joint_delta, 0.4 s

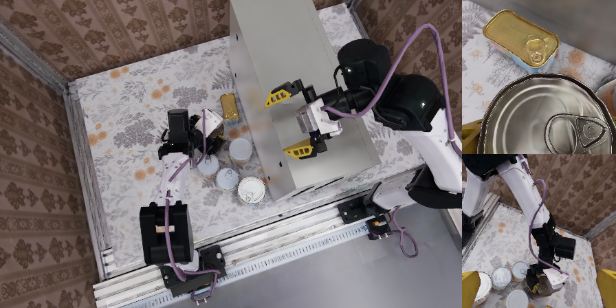R joints 33 92 124 -68 -47 -54, 231 -1 448, 4 91 -41, 91 14 40, 93. L joints -18 102 64 -18 31 38, 389 113 84, 32 -61 -72, -88 -47 1, 74. Camera 76 153 1006, 23 -8 -97, -31 -95 0

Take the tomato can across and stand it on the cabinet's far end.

R503503498507512506500 L498422613333528515459
